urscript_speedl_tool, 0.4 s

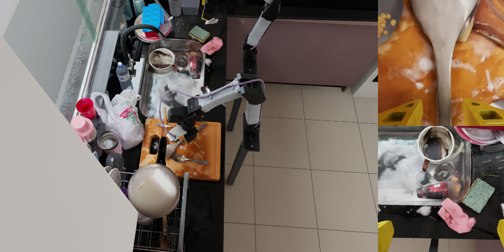R 75 1070 1179, -46 89 2, 4 -1 100, 94. L -22 1308 599, -19 97 -16, -63 1 78, 36. Camera 1379, 0 89 45, 100 0 0

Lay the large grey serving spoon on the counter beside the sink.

speedl(in_tool([0.000, 0.000, 0.000, 0.00, 0.00, 0.00]), a=5) # right
rq_move(0) # right
speedl(in_tool([0.001, -0.001, 0.014, 0.00, 0.01, 0.00]), a=5) # left
rq_move(157) # left
